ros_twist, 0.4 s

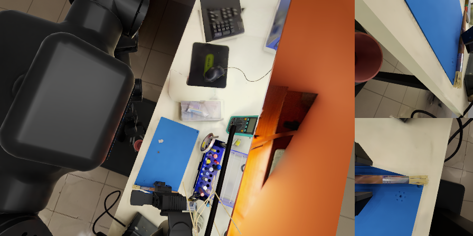R 203 -191 28, -33 -7 -94, -22 97 0, 38. L 59 -45 -83, 49 -71 -50, -82 -57 0, 53. Camera 237 -18 952, -6 16 -99, 94 33 0

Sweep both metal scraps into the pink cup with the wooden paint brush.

right_twist: {linear: {x: -0.004, y: -0.001, z: -0.008}, angular: {x: 0.00, y: 0.00, z: 0.00}}
right_gripper: {position: 0.038}
left_twist: {linear: {x: 0.000, y: 0.000, z: 0.000}, angular: {x: 0.00, y: 0.00, z: 0.00}}
left_gripper: {position: 0.038}
